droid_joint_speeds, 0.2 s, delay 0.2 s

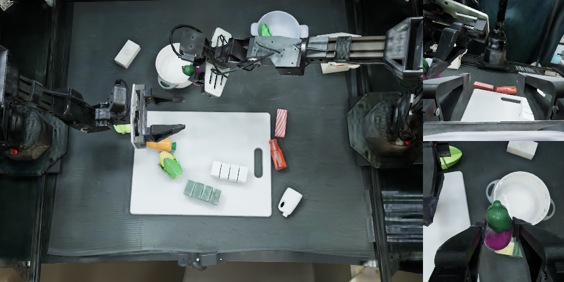R joints -14 8 17 -1 23 -1, 123 32 144, 17 64 -75, 98 -21 4, 29. L joints 1 10 65 -1 -79 -9, 13 59 162, 3 -100 7, -98 -2 17, 60. Camera -281 -12 1048, 25 0 -97, -2 -100 -1

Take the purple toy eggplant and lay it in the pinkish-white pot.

[-0.11, 0.62, -1.03, 0.03, 1.00, -0.04, 0.74, 0.01, 0.00, 0.00, 0.01, 0.00, 0.00, 0.00]
